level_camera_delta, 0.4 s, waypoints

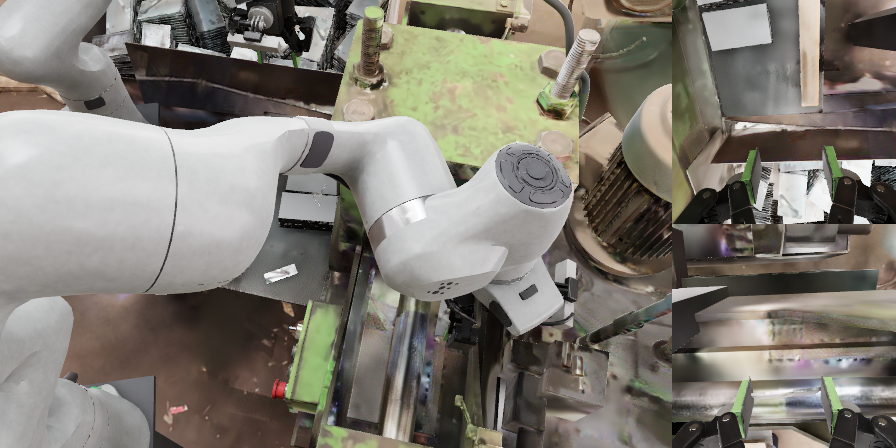R 165 735 270, 0 100 1, -21 1 -98, 63. L -105 751 766, 1 100 0, -98 1 18, 59. Camera 974, 0 87 49, 100 0 0

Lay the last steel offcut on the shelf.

R455479510500500500460 L500500500500500500501
